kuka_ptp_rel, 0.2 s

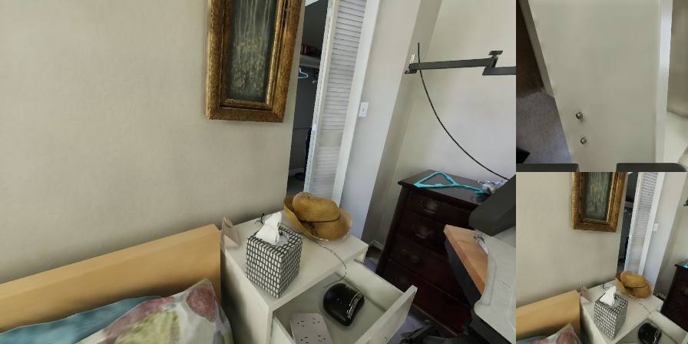R joints 38 152 40 35 42 -18, 250 40 -57, 55 -42 -72, 56 -45 69, 2. Camera 441 535 482, 42 -85 -33, -89 -46 5

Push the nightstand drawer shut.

PTP_REL {A1 -1.54, A2 2.28, A3 1.53, A4 4.50, A5 0.19, A6 -3.13}
GRIP(3.4)
